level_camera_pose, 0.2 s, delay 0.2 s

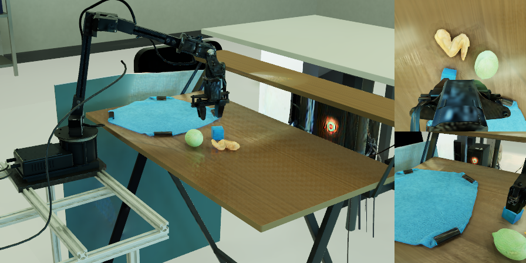R 34 455 1320, 1 100 0, -94 1 -34, 33. Camera 528, 0 35 93, 100 0 0
R509614580501600500406501466033

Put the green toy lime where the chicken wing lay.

R504613575500600500404500470051
